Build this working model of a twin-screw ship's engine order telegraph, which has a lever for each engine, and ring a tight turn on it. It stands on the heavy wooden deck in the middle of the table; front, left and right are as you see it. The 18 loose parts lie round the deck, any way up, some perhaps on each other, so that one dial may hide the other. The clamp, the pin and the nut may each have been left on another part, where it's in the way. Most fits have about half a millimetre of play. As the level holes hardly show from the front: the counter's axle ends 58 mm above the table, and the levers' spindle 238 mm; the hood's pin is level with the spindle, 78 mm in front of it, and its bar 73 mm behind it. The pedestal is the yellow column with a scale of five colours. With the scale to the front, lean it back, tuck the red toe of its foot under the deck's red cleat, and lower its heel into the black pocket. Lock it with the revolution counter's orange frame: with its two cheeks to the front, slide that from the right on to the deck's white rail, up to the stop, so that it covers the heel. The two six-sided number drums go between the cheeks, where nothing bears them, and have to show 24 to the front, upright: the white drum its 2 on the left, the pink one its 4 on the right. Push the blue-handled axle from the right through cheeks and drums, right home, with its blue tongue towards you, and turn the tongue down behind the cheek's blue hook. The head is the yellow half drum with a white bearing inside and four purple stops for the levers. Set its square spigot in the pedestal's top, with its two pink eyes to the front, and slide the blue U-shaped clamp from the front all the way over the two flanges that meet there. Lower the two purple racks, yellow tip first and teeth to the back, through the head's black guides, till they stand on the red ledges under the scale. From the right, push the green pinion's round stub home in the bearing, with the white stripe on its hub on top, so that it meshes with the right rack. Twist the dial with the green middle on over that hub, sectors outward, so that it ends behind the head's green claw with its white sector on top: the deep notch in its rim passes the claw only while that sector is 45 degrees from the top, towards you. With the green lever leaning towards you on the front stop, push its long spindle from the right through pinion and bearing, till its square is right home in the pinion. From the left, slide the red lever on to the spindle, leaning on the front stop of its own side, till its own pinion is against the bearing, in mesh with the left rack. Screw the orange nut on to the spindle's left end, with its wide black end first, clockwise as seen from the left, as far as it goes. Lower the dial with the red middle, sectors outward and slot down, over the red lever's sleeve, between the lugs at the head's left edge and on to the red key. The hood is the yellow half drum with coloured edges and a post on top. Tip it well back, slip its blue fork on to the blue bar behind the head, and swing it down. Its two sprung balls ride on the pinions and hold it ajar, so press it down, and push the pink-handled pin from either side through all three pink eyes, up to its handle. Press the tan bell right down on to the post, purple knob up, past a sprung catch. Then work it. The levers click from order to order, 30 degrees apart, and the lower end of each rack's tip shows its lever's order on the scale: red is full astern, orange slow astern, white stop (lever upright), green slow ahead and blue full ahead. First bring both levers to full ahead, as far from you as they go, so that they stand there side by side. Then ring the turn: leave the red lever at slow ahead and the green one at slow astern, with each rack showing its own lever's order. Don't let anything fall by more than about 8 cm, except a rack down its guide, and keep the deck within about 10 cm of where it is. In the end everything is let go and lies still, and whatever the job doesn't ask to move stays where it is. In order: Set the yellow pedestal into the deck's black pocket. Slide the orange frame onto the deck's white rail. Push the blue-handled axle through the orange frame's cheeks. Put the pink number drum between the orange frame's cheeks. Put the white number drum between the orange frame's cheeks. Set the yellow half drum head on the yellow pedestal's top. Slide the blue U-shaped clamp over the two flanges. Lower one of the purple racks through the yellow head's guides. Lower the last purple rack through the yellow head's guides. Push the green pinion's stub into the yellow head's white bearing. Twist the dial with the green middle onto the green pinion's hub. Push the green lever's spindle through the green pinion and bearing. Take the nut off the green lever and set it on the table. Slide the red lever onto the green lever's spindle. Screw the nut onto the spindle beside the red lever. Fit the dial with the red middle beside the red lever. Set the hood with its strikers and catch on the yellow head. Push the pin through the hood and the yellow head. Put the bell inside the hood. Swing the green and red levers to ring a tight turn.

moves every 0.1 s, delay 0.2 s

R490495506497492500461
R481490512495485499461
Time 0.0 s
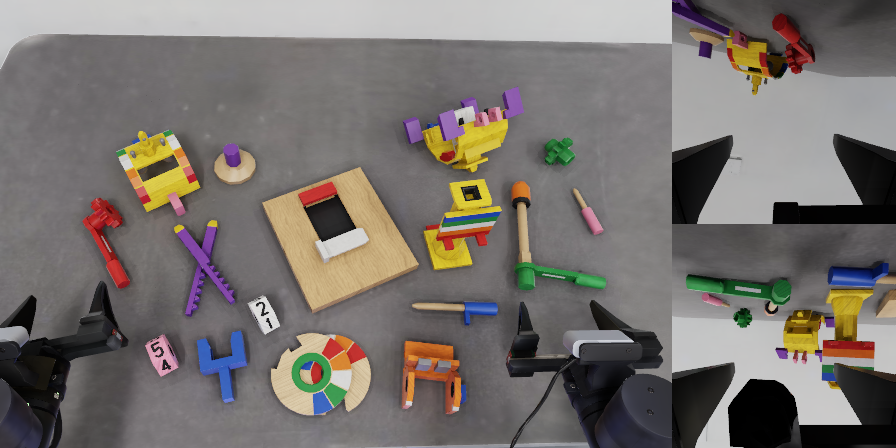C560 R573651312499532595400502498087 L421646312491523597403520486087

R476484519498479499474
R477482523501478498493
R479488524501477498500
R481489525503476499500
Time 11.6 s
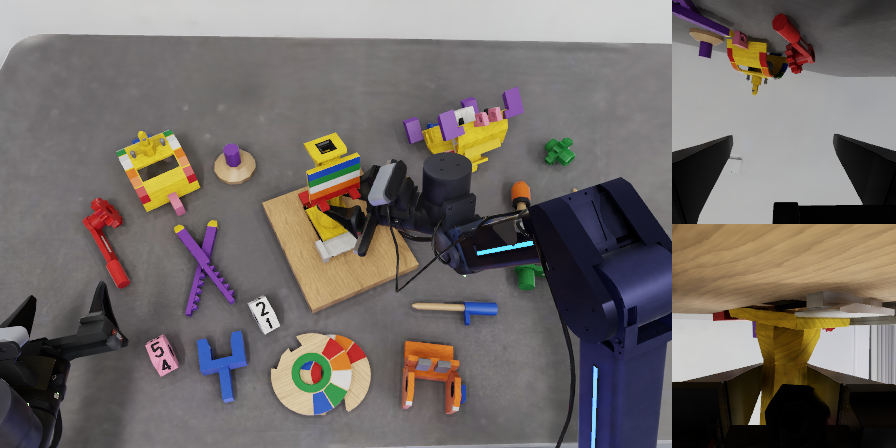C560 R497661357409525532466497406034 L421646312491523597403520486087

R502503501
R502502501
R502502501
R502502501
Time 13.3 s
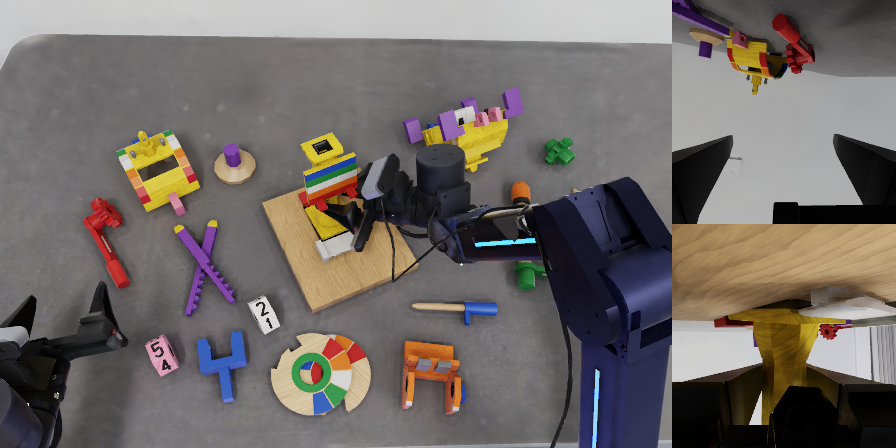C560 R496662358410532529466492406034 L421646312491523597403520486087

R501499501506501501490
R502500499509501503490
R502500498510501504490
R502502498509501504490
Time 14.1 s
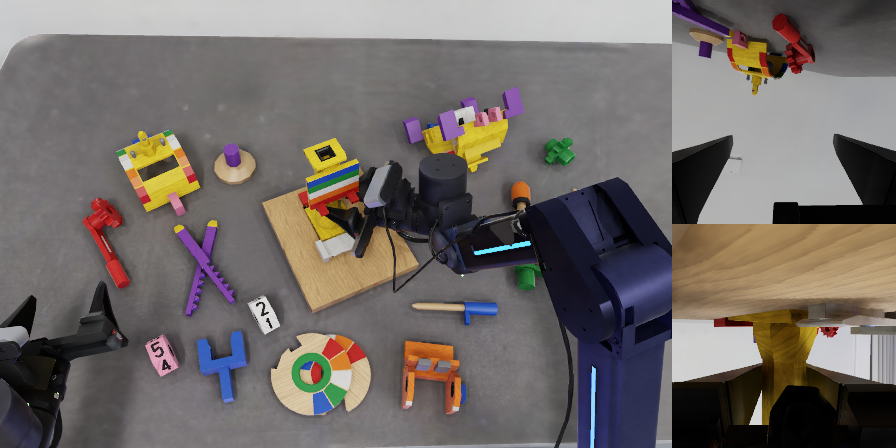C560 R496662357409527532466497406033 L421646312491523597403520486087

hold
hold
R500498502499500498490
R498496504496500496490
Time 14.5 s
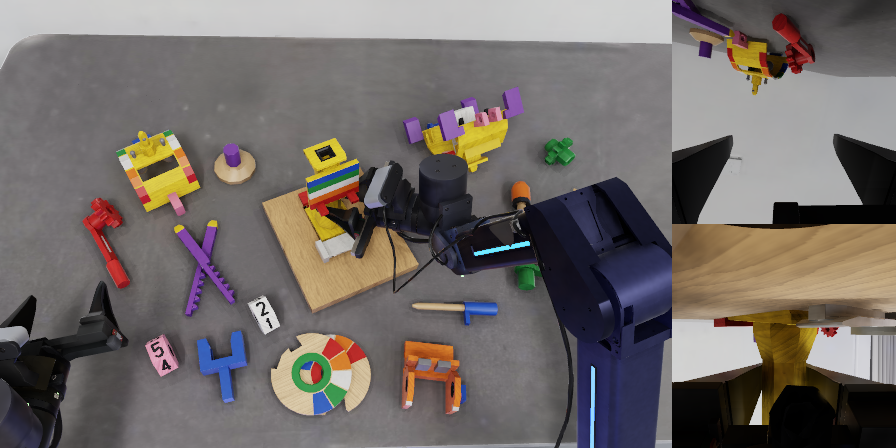C560 R496662357409526532466497406033 L421646312491523597403520486087

R497495506493500495490
R497493508492501495490
R498494505497501497490
R499496503502501499490
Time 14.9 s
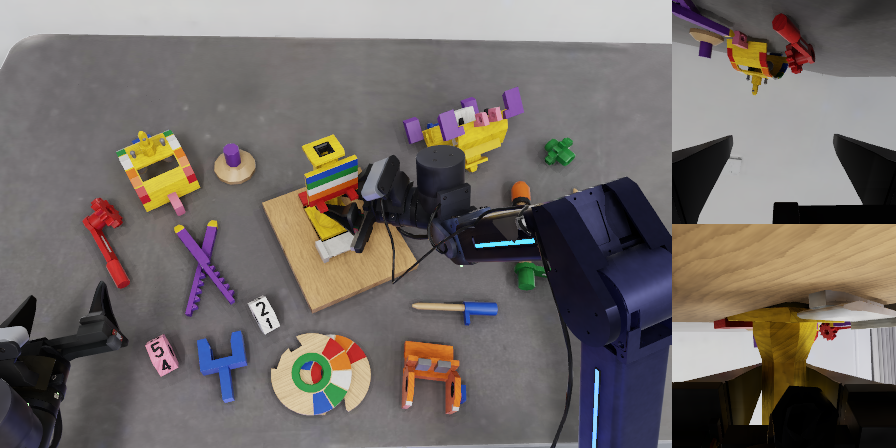C560 R496662357410532530466492406033 L421646312491523597403520486087

R500497501507501502490
R500498500509501503490
R500499499508501504490
R500500499507500504490
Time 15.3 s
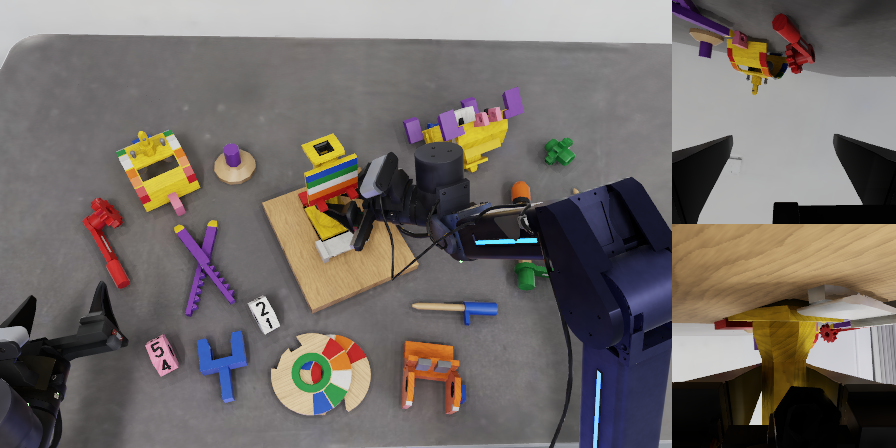C560 R496662357410532530466493406033 L421646312491523597403520486087

R500500499505500503490
R500500500504500501490
hold
hold
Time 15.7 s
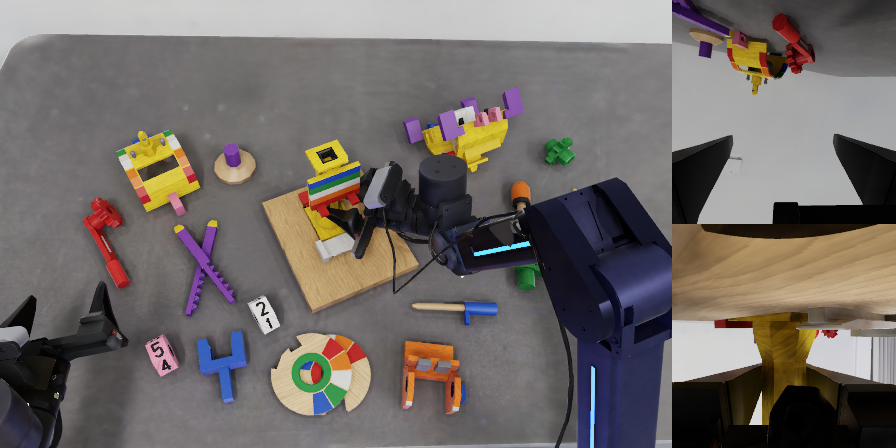C560 R496663357409527533465497406033 L421646312491523597403520486087

hold
R499497502499500498490
R499494505495500497490
R499493507492500495490
R499491509491501495490
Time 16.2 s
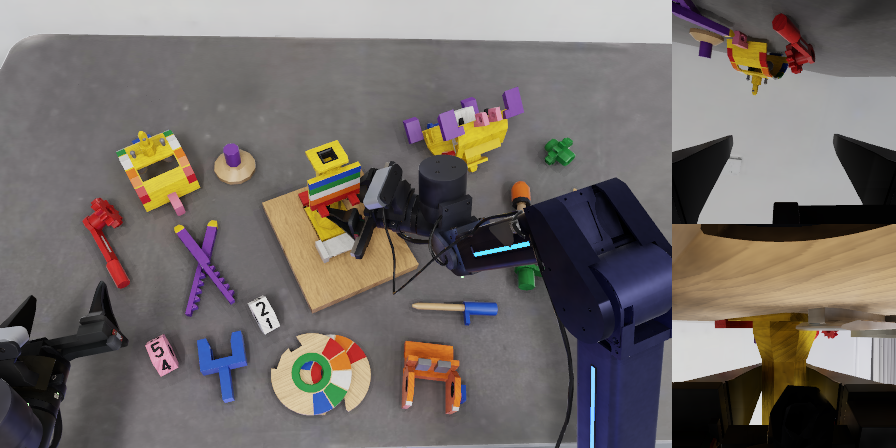C560 R496663357410528532465497406033 L421646312491523597403520486087

R500493507497501498490
R501494505502502501490
R502495503506502503490
R502496501508501504490
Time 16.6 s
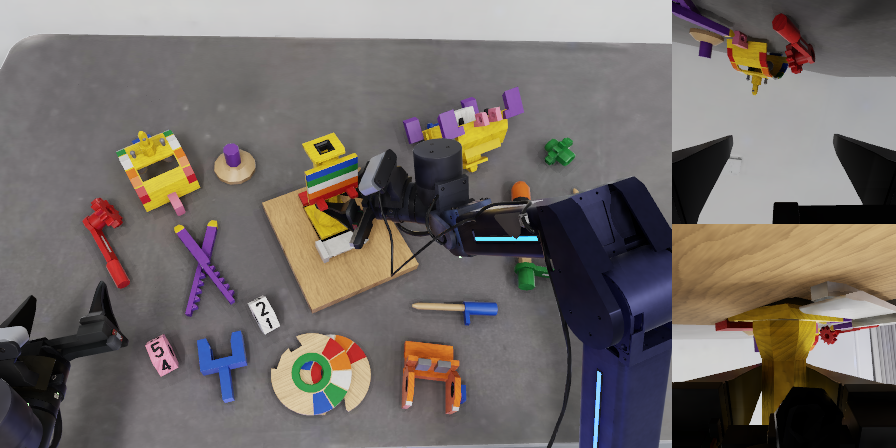C560 R496662358411535529466491406033 L421646312491523597403520486087

R501497499507500505490
R501499498506500504490
R500499498504500503490
R500498499502500502490
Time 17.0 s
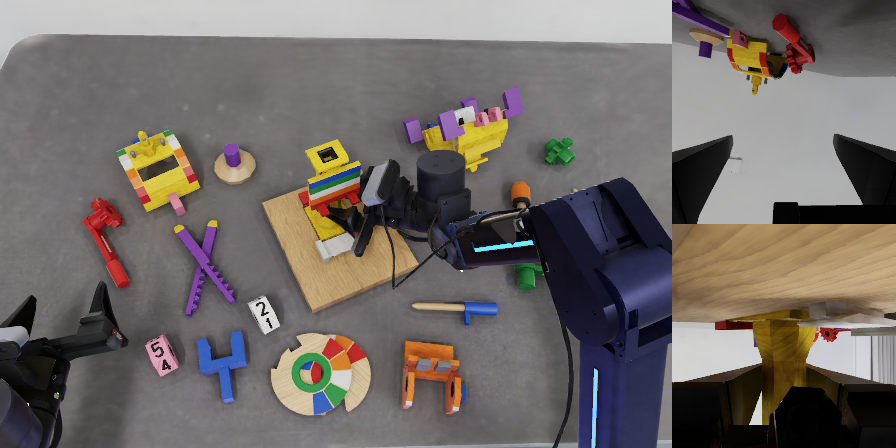C560 R496663357410529532466498406033 L421646312491523597403520486087

R500498500
R500497500
R500497500
R500497500
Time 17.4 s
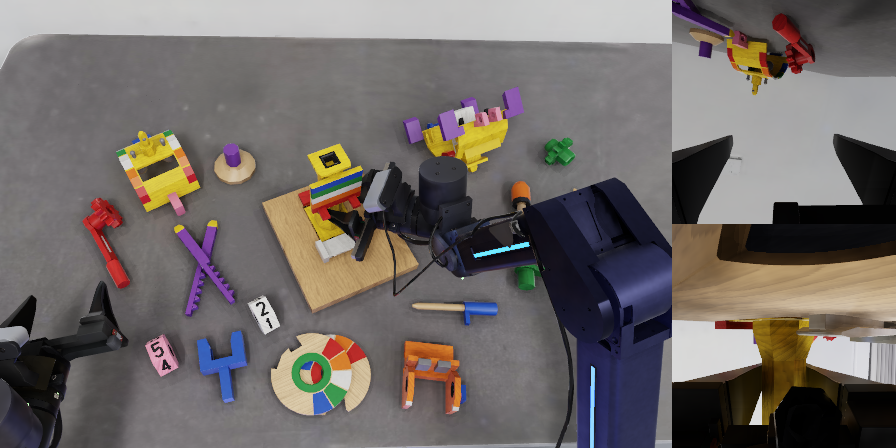C560 R497663356410527533466500406033 L421646312491523597403520486087

R500497500
R500498500
R499498500
R499498500
R500498500
R500498500
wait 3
R499499499499499501490
R499500498
R499500498499499501516
R499500498499499500516
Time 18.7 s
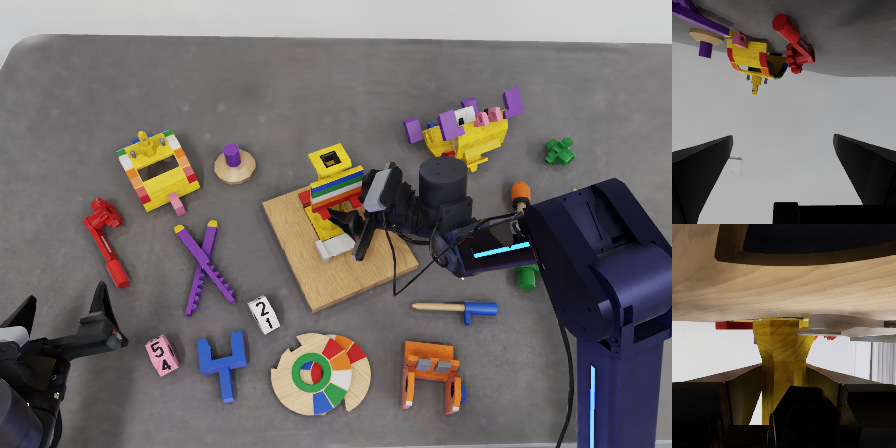C560 R497663356410527533465499406033 L421646312491523597403520486087

R499500498500499500514
R499501498
R497500496
R497500496
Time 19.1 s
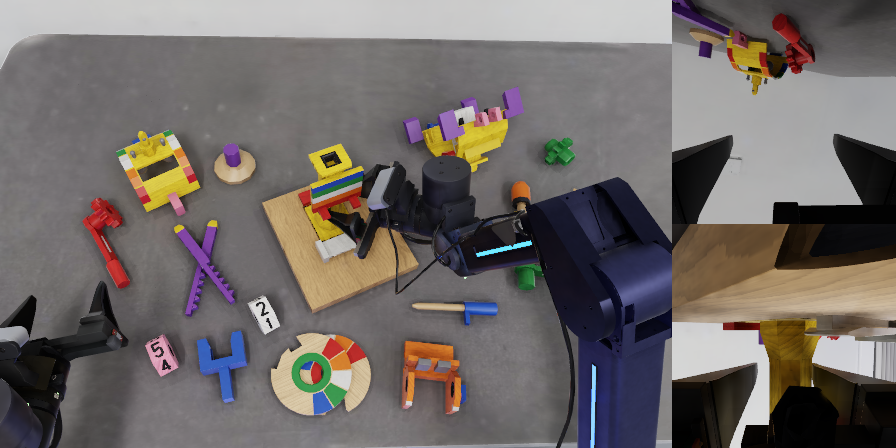C560 R498663357410527534464499407048 L421646312491523597403520486087

R497500497
R506498494
R515496492
R521493492
R522491493
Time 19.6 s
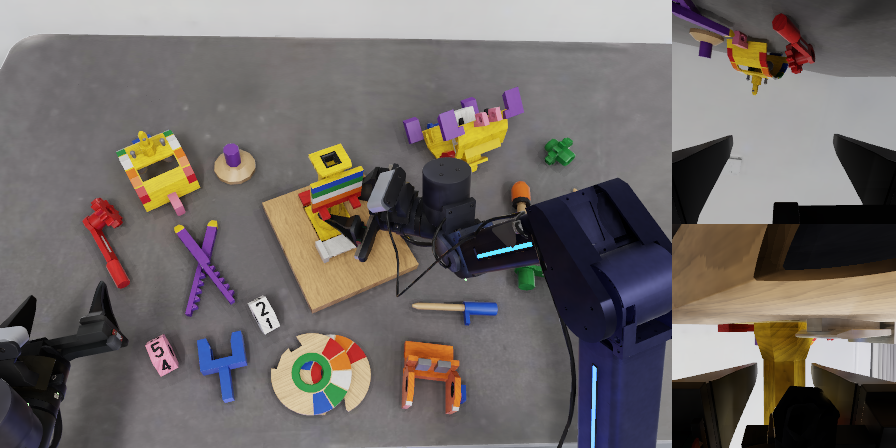C560 R498664356410527533465498406048 L421646312491523597403520486087

R514495496
R504498497
R513502495494505498500
R526504493488510497500
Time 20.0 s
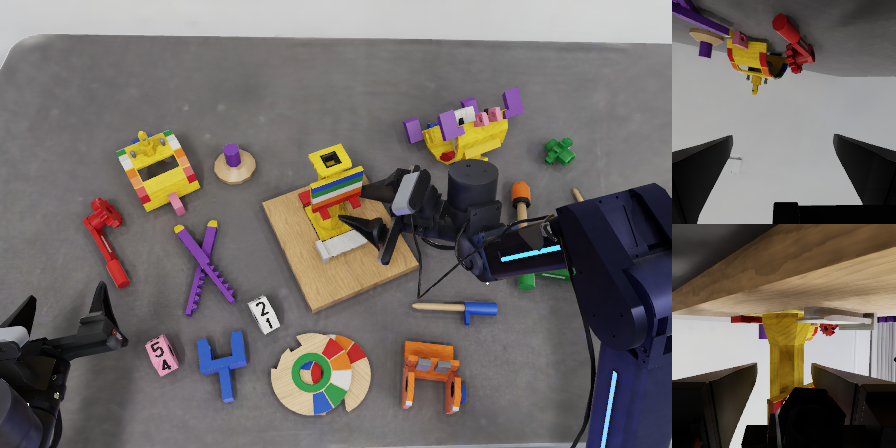C560 R505661354410527533465499406048 L421646312491523597403520486087

R527505496486514495534
R522506499485516495534
R515506497484516494521
R512505495484516494500
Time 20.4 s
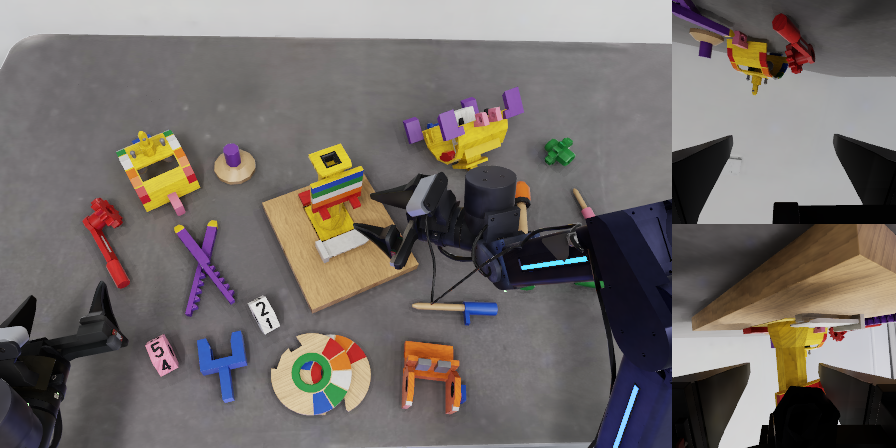C560 R513663352415535540454489412069 L421646312491523597403520486087

R507505491484515494500
R504505488483515494500
R501504484483515494500
R500503481483515494500
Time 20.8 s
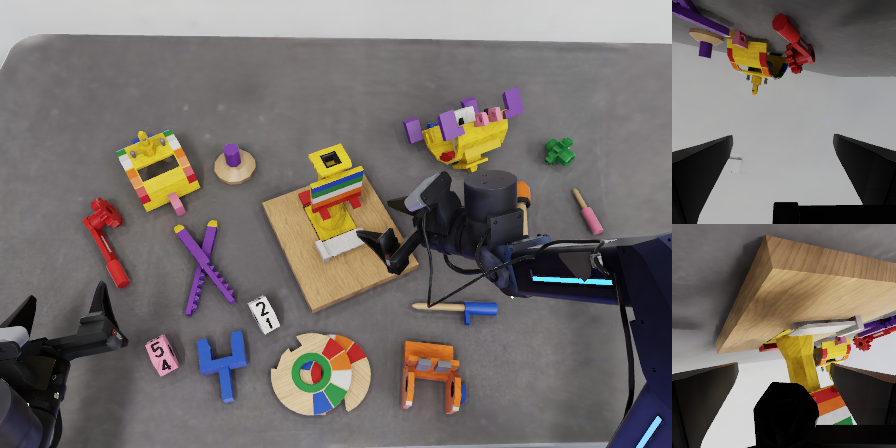C560 R516664349427550546438477425081 L421646312491523597403520486087

R499502476483515494500
R499502473483515493500
R499501467484515492500
R501500463484516491500
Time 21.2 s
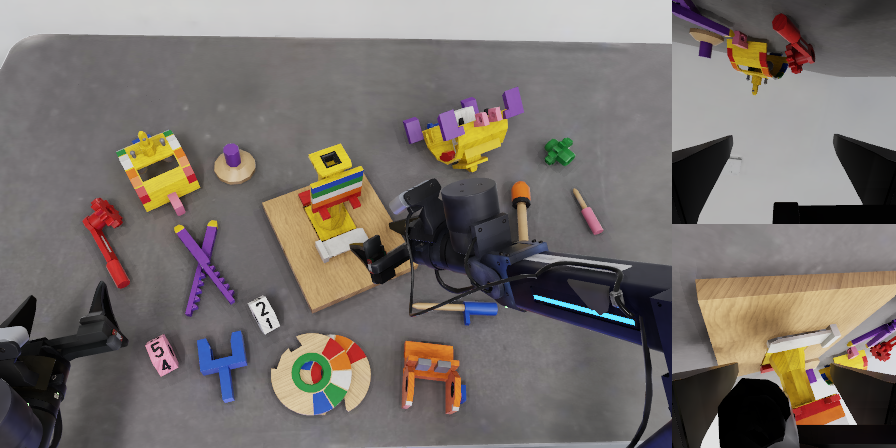C560 R515665341439565546424469442081 L421646312491523597403520486087

R503500477490511494500
R505500477492510493500
R505497471492511492500
R505496470493510492500
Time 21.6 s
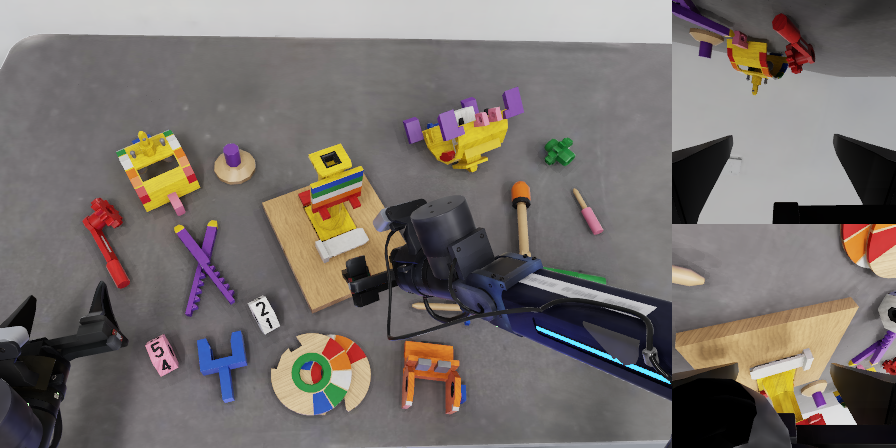C560 R514665329452577542414469459081 L421646312491523597403520486087

R509497470494511492500
R513496468495512490500
R514494466495512490500
R519495467497513490500
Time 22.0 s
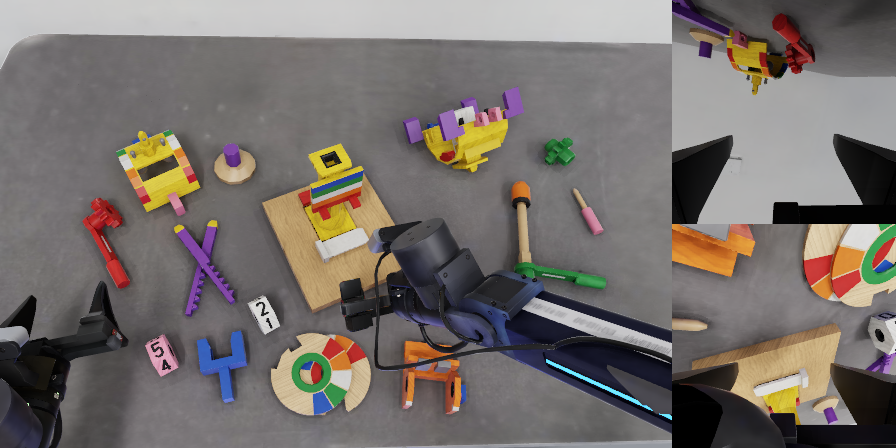C560 R515663317464584540408475470081 L421646312491523597403520486087

R523494468499513489500
R524494469500513489500
R518497482500509492500
R519499488502509493500
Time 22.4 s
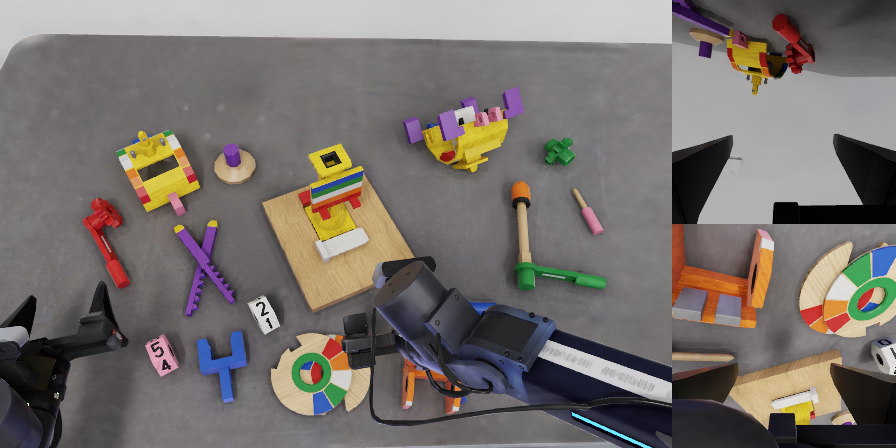C560 R520661304480589540403486483081 L421646312491523597403520486087

R520498489503510494500
R520497487504510494500
R518497490504509494500
R514498494503507496500
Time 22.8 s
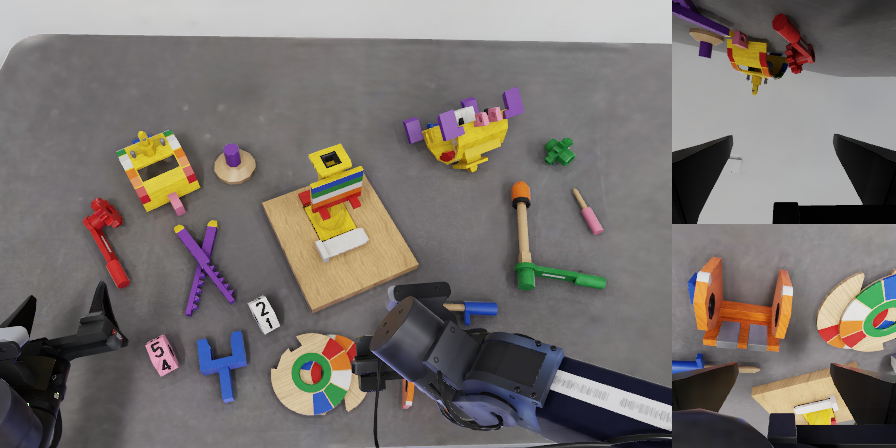C560 R526661298491590542401494492081 L421646312491523597403520486087

R512499497503507497500
R511500498503507498500
R511500499504508498500
R511500499504508498500
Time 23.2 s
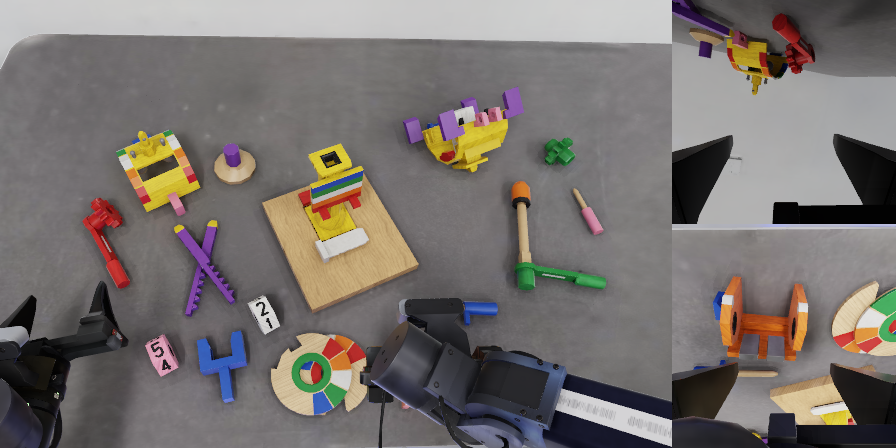C560 R530661295498590544400498500081 L421646312491523597403520486087

R511500499504508498500
R512500498503508498500
R510499500503506499500
R507498501503503499500
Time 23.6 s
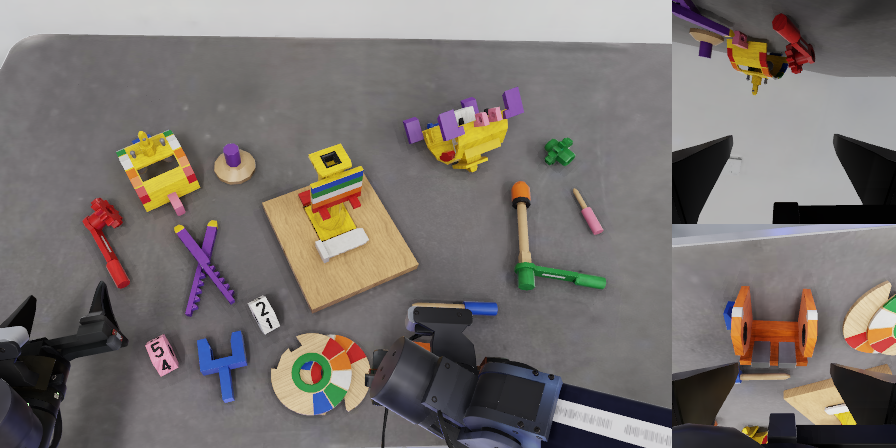C560 R532662294503589546400499508081 L421646312491523597403520486087

R504497502503502499500
R503497502
R504497503
R504497503
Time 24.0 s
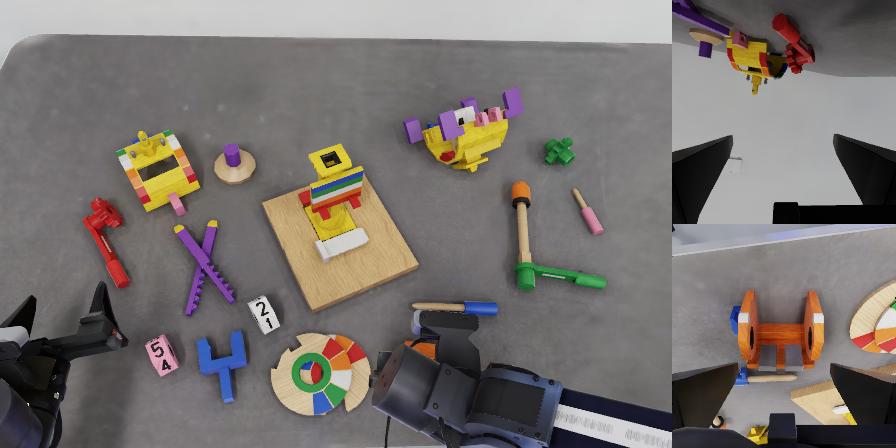C560 R533662293504588547401499511081 L421646312491523597403520486087

R503498502
R502498501
hold
hold
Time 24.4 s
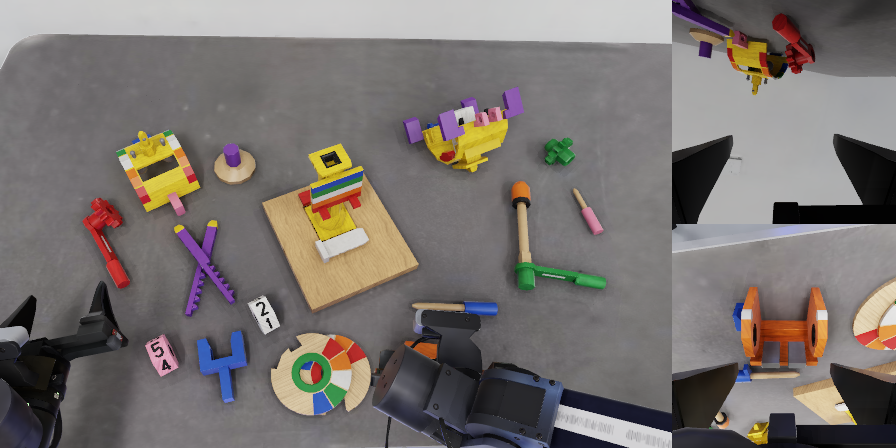C560 R534662293506587548401500512081 L421646312491523597403520486087

hold
hold
R499507505
R500514509
R499517509
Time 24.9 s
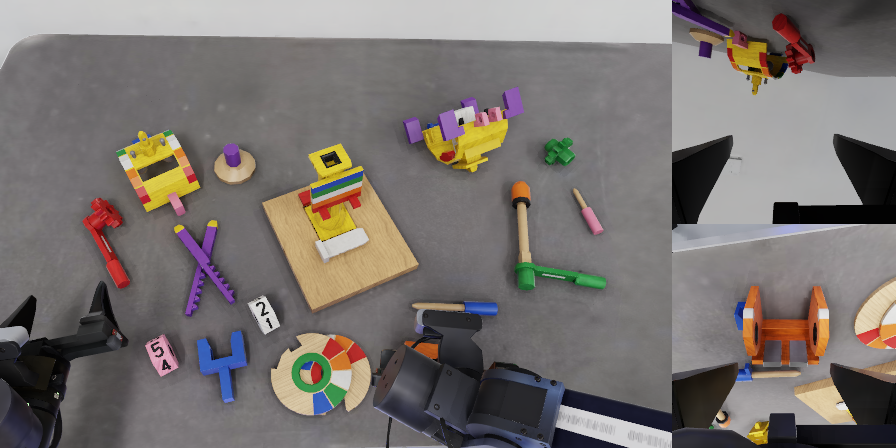C560 R534662294506587548401500512081 L421646312491523597403520486087

R499515508
R498513506
R498511504
R498507502
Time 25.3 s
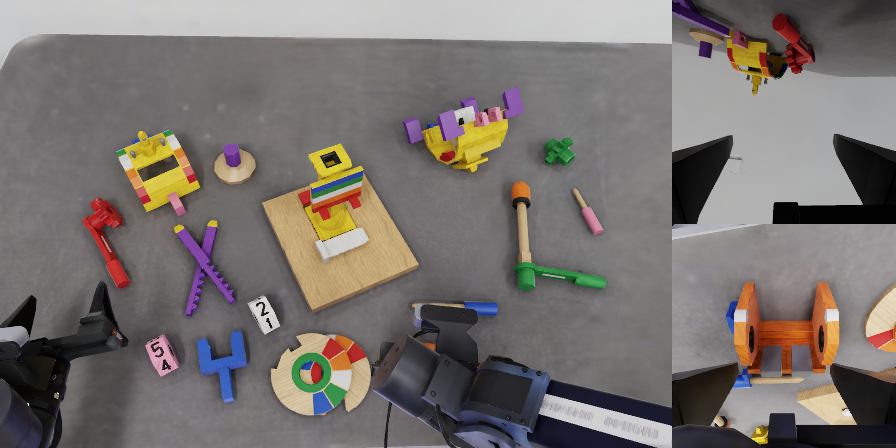C560 R535667297507587549401500513081 L421646312491523597403520486087

R498504500
R498503499499499500460
R498503498498499500460
R499503498498499500460
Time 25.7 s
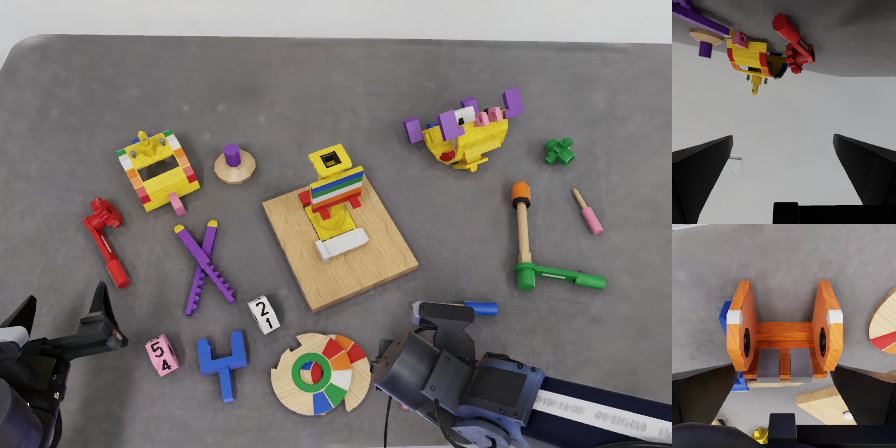C560 R535668299506587549401500513075 L421646312491523597403520486087

R499503498499499500460
R499503498499499501460
R499502498499499501460
R499495498
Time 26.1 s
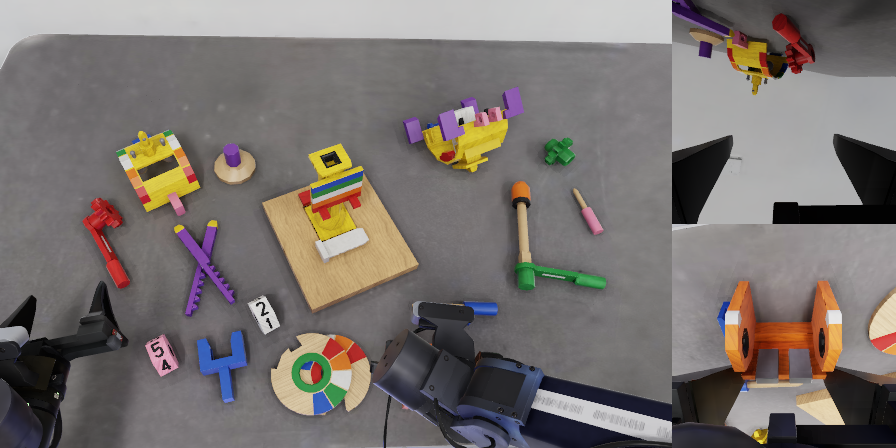C560 R535668299506587549401500513066 L421646312491523597403520486087

R499488498
R500476498
R501466501
R502475502
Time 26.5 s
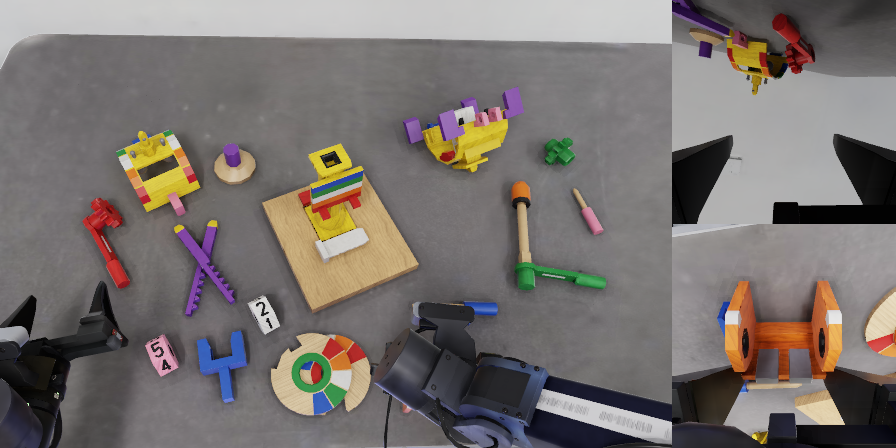C560 R534667298505588547401500512066 L421646312491523597403520486087

R503489501
R503496501
R501496502
R501496503
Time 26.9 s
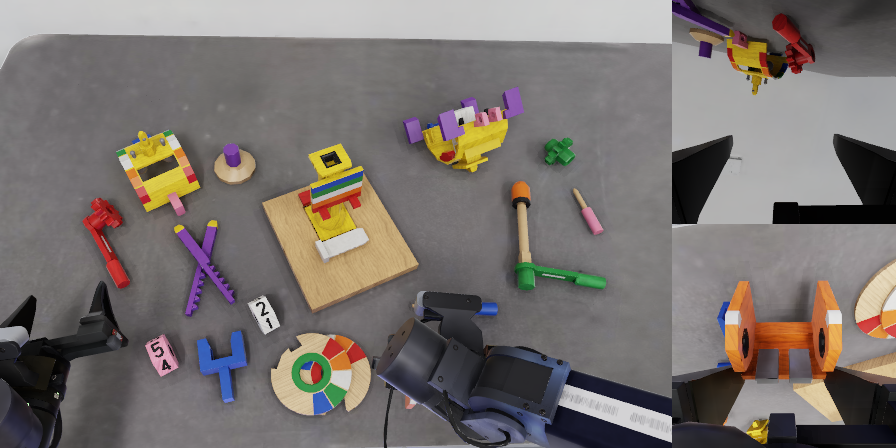C560 R534660297505588547401500511066 L421646312491523597403520486087

R501495503
R501496503
R501497502
R501498502
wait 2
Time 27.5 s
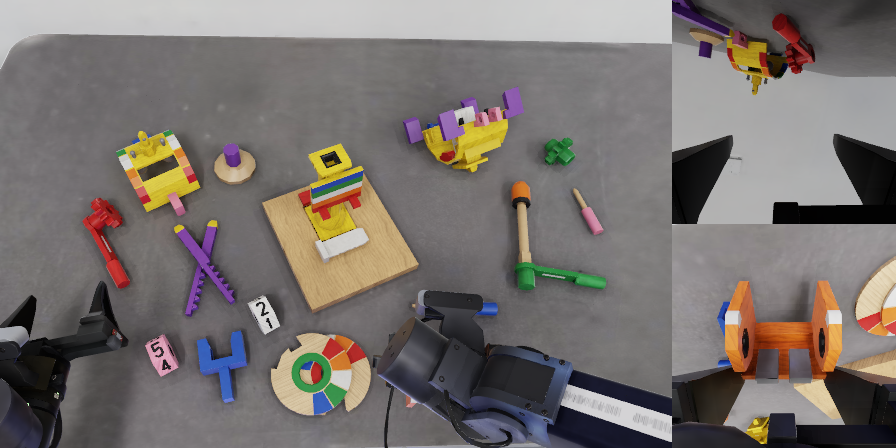C560 R535660298505588548401500512066 L421646312491523597403520486087

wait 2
R491499512498496500490
R483497524496491500490
R478498528495489500490
R479499529496488501490
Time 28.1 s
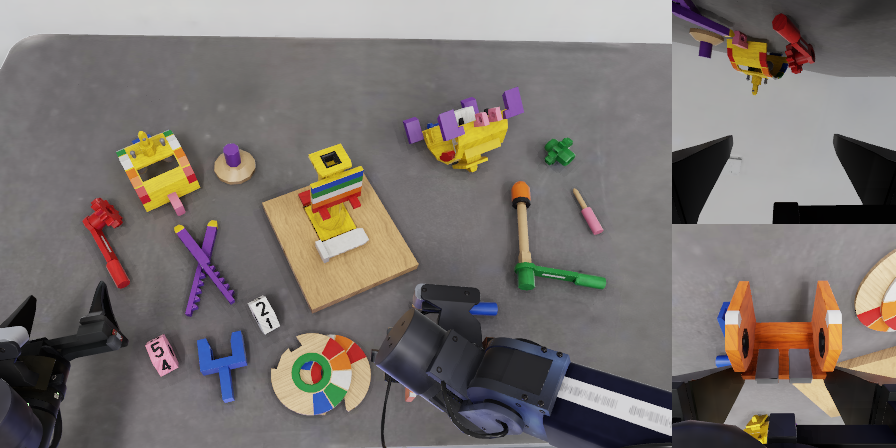C560 R533659301505588547401500510066 L421646312491523597403520486087

R481500531496487501490
R483500529497488501490
R484500530498487502490
R486501533499487502490
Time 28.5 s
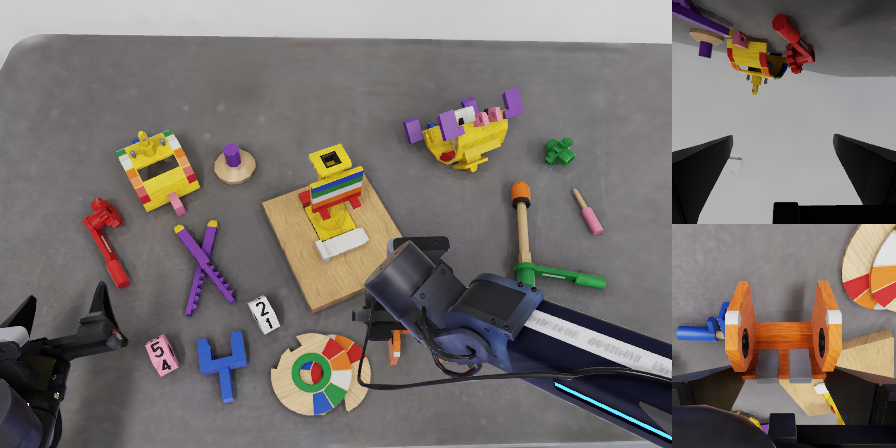C560 R527658313500590544400501498066 L421646312491523597403520486087

R487500533500488502490
R488500534501488502490
R490501535501487503490
R492501534501488503490
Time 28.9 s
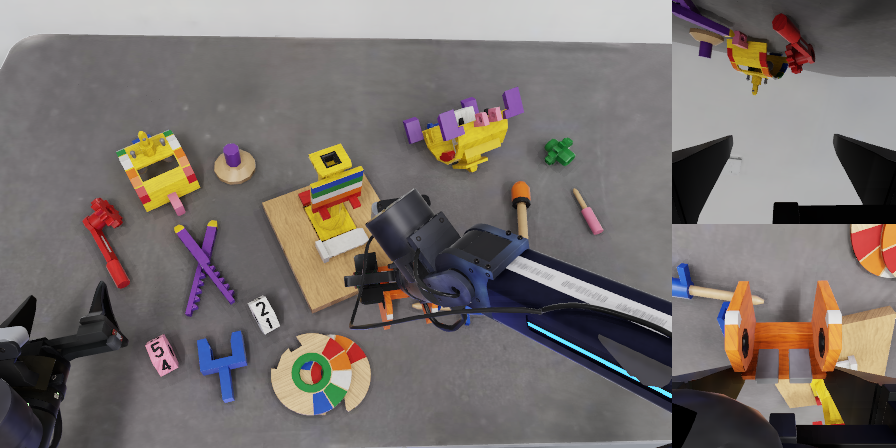C560 R524658326494590543401500485066 L421646312491523597403520486087

R494502534502488502490
R495502534503488502490
R496503531503489502490
R494502518502492502490
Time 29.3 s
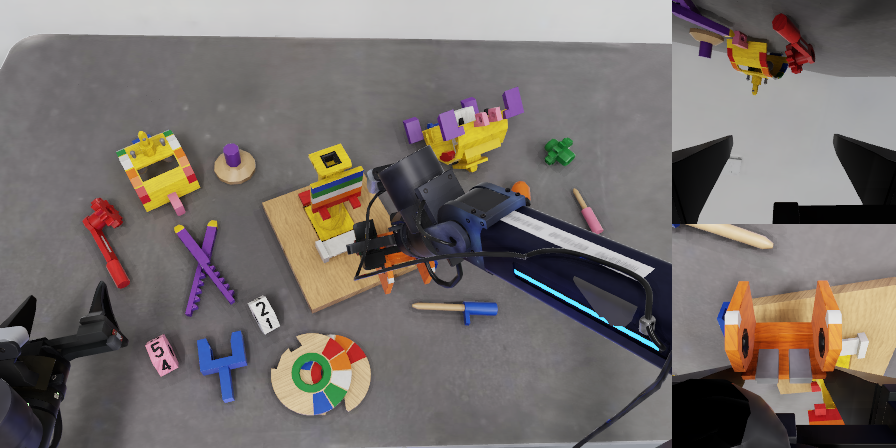C560 R524658339487589543404499473066 L421646312491523597403520486087

R494504514502493502490
R495505514501493502490
R496506516502494503490
R496505514502495503490
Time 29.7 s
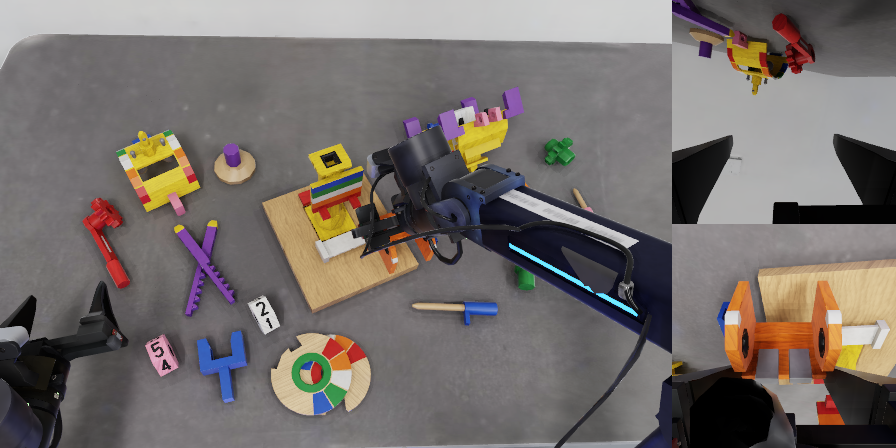C560 R524659346484588544406500465066 L421646312491523597403520486087

R493503509501496503490
R493505505500497502490
R493507503500497502490
R493509502500497502490
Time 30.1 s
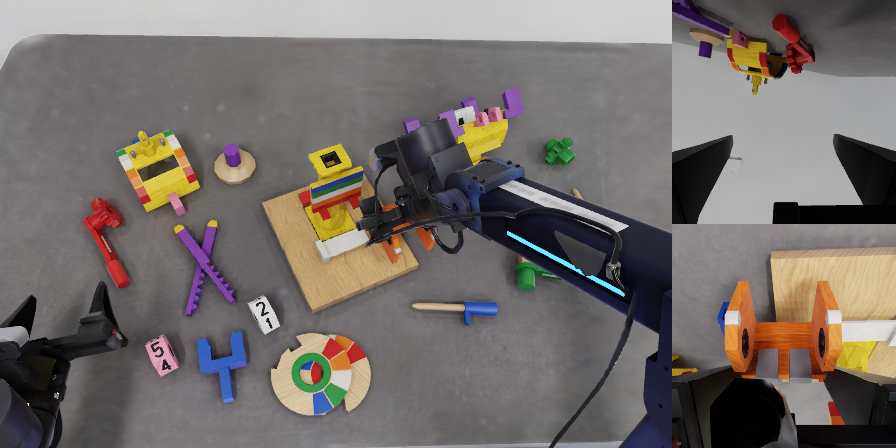C560 R524660351482587546407501462066 L421646312491523597403520486087

R493509502500498503490
R494511501500498502490
R494509501500498502490
R495506500
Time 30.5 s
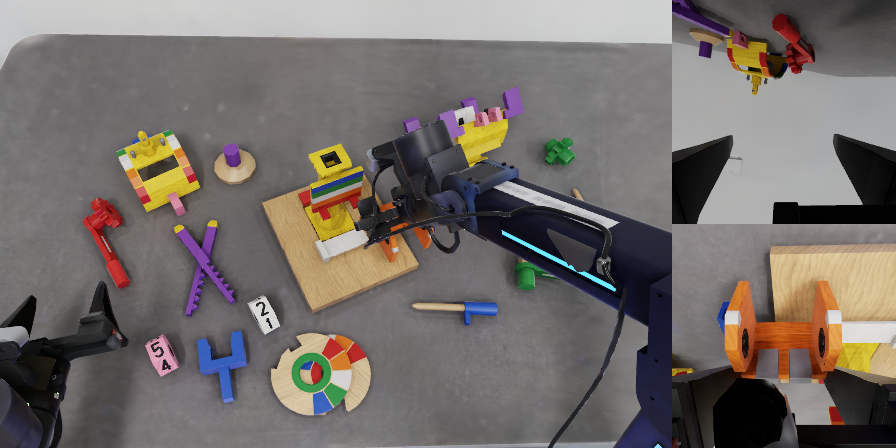C560 R524662352482587546408501461066 L421646312491523597403520486087

R495504500499498502490
R495504499
R495503499
R495502499
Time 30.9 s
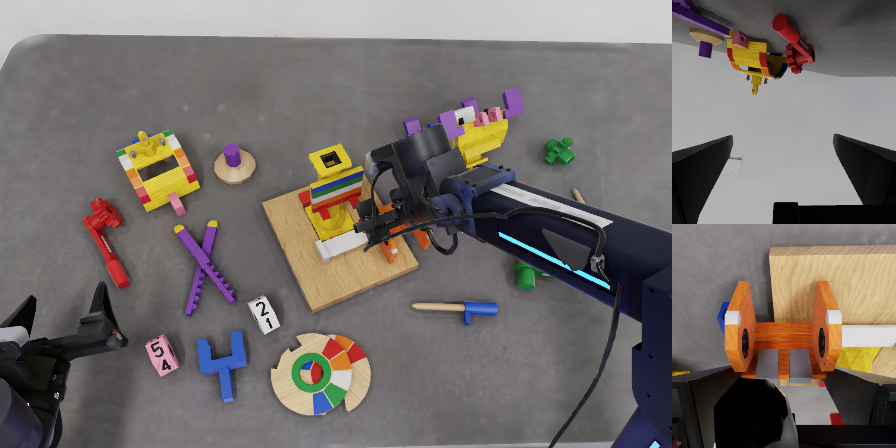C560 R524663352481587546408501461066 L421646312491523597403520486087

R496501500
R497501501
hold
hold
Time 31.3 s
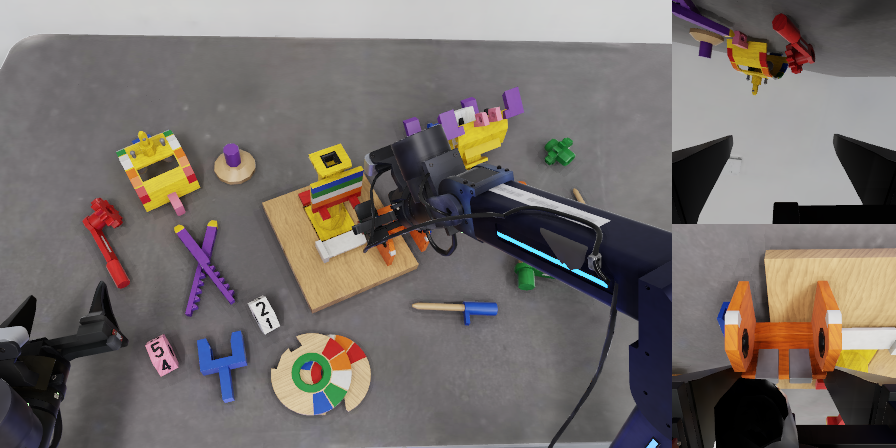C560 R523664352480587545408500460066 L421646312491523597403520486087

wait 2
R497501498
R494502497
R492501496
R494501496
R496501497500500500490
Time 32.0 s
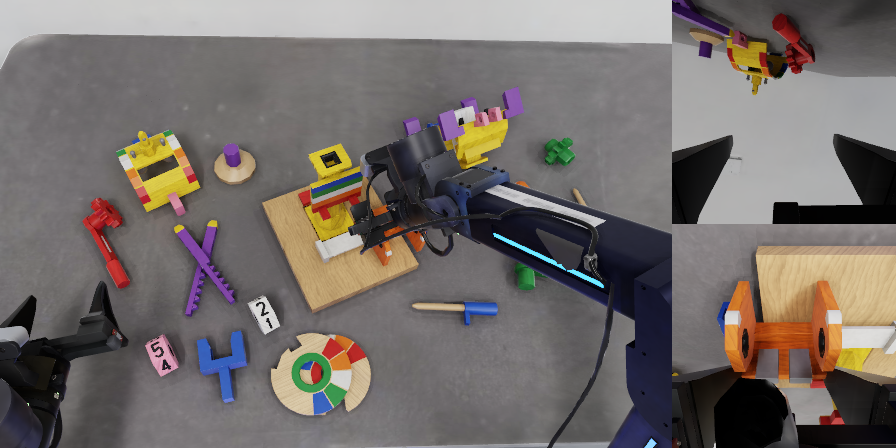C560 R521664351479587545409499459066 L421646312491523597403520486087

R495501497
R494501496
R492501496
R494500497
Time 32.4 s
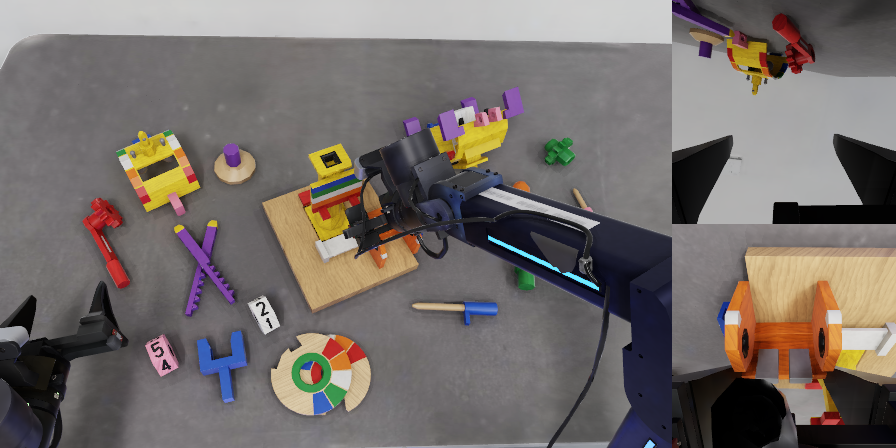C560 R519664350479587545409500458066 L421646312491523597403520486087

R495501497
R495501497
R494501497
R494501497
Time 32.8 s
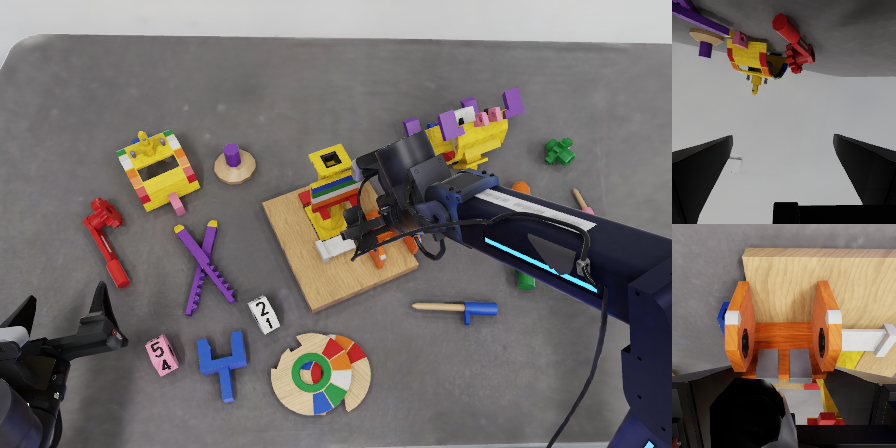C560 R519664350480587546409501459066 L421646312491523597403520486087

R495501497
R495501497
R495500498
R495500498
R495500498
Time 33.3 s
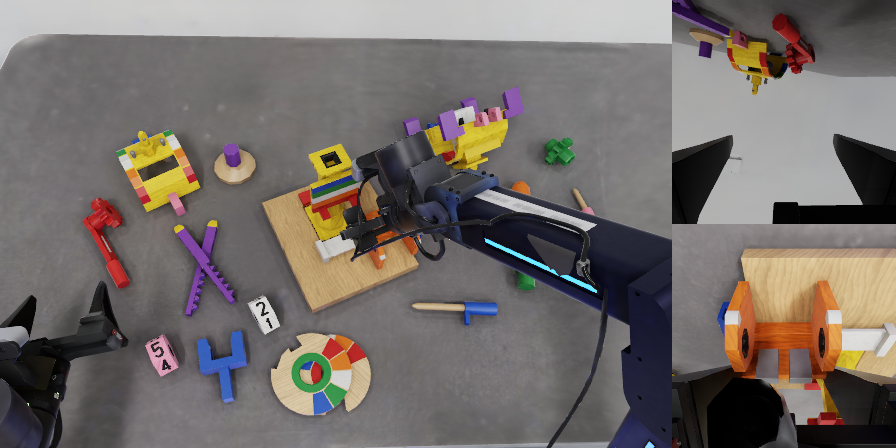C560 R519664350481587546409501460066 L421646312491523597403520486087

R495500498
R495500498
R495500498
R495500498
R495500498
R495500498
R491500496499499503490
R487500494499498503490
R482500492499498503490
R478500490499497504490
R474501489498497504490
